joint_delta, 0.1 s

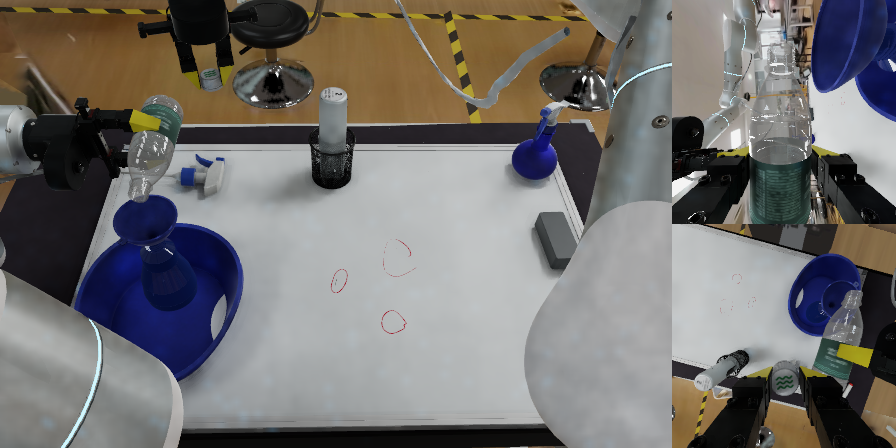R joints -129 28 42 83 -74 -8 -42, 730 188 339, 1 -1 -100, -26 96 -1, 30. L joints 60 92 11 90 29 2 105, 690 276 261, -2 -100 2, 6 -2 -100, 59. Camera 69 33 813, 64 -2 -76, -2 -100 2

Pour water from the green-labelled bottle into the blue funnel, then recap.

R500500500500500500500470 L524492542488479513375459
